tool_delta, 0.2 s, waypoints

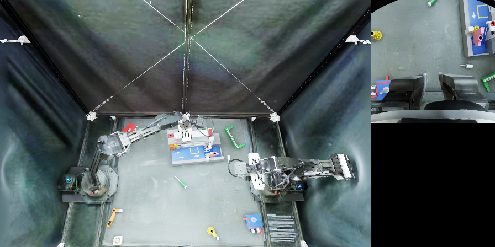R 297 966 204, -29 96 1, -1 -1 100, 16. L 44 1068 449, 27 96 3, -11 0 99, 37. Camera 1219, 3 90 43, 100 -3 0

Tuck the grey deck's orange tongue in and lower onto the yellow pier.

R500500500500500500501 L503500505501500500463
